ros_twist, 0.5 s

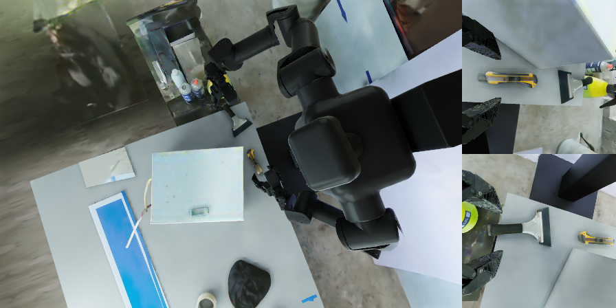R 193 -367 105, -8 34 -94, 97 24 1, 68. L 145 -7 77, 9 -61 -79, -99 -15 0, 69. Camera 298 -33 1345, -3 -8 -100, -94 35 0

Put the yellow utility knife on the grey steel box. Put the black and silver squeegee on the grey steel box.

right_twist: {linear: {x: -0.012, y: 0.005, z: -0.013}, angular: {x: -0.01, y: 0.00, z: 0.07}}
right_gripper: {position: 0.068}
left_twist: {linear: {x: -0.008, y: -0.017, z: -0.005}, angular: {x: 0.00, y: 0.00, z: -0.04}}
left_gripper: {position: 0.069}
